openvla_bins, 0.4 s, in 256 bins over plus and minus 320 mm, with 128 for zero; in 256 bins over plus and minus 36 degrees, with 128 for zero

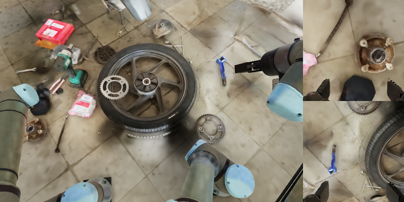R 351 -118 606, -4 -5 100, -99 12 -3, 87. L -605 54 790, -4 34 94, -90 39 -18, 87. Camera 926, -2 -40 -92

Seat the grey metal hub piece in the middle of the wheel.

128 128 128 128 128 128 255 114 148 141 119 133 113 254
